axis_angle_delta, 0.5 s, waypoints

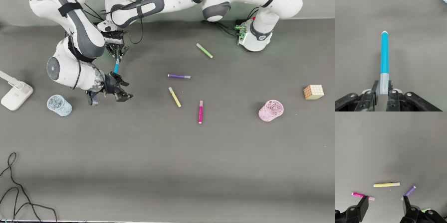R 423 -178 229, -20 48 -85, -93 -36 2, 58. L 146 -296 74, 48 -13 -87, -14 -99 6, 16. Camera 832 34 1057, -34 -4 -94, -1 100 -4

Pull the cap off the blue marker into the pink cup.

right position: 0.0 0.0 0.0; rotation: 0.24 -0.94 0.24 0.1; gripper: 5.9
left position: 5.6 8.0 4.5; rotation: 0.16 0.70 0.70 17.6; gripper: 0.0
